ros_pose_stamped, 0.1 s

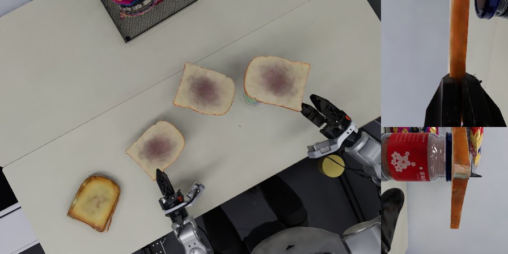R 304 -192 236, 92 40 -2, 2 1 100, 83. L 311 195 109, 100 -2 -3, -3 0 -100, 4. Camera 339 91 986, 5 -2 -100, -45 -90 0
right_pose: {position: {x: 0.3044, y: -0.1918, z: 0.2360}, orientation: {x: 0.391, y: 0.597, z: 0.587, w: 0.383}}
right_gripper: {position: 0.0826}
left_pose: {position: {x: 0.3112, y: 0.1954, z: 0.1088}, orientation: {x: -0.503, y: 0.513, z: -0.498, w: 0.486}}
left_gripper: {position: 0.0037}

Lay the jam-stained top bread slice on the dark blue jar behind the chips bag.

right_pose: {position: {x: 0.2929, y: -0.1959, z: 0.2409}, orientation: {x: 0.387, y: 0.596, z: 0.590, w: 0.383}}
right_gripper: {position: 0.0831}
left_pose: {position: {x: 0.3188, y: 0.1675, z: 0.1076}, orientation: {x: -0.490, y: 0.517, z: -0.511, w: 0.481}}
left_gripper: {position: 0.0000}
